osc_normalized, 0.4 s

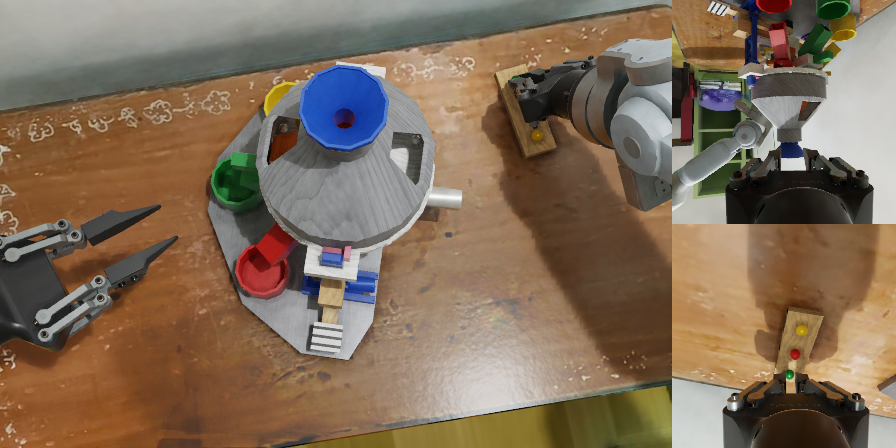R 668 -192 20, 48 23 -85, -45 90 -1, 11. L 445 145 265, 50 -85 -14, 86 51 0, 27. Camera 308 -7 864, 23 2 -97, 0 -100 -2

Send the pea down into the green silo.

[0.001, -0.002, 0.184, 0.001, 0.000, 0.002, 1.00, 0.000, 0.000, 0.000, 0.000, 0.000, 0.000, 0.45]
